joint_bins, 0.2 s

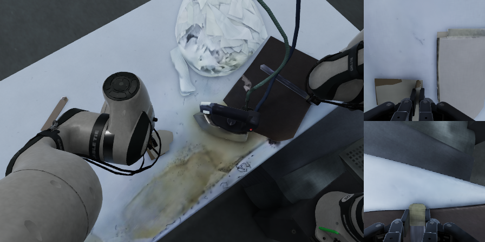R joints -11 10 -18 -160 15 169 120, 316 -506 16, 0 0 -100, -27 96 0, 27. L joints -4 34 -24 -117 23 146 -129, 515 19 22, -1 0 -100, 100 -9 0, 9. Camera 270 55 813, 27 -18 -95, -57 -82 0

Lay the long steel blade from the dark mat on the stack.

128 128 128 128 128 128 128 1 128 128 128 128 128 128 128 0
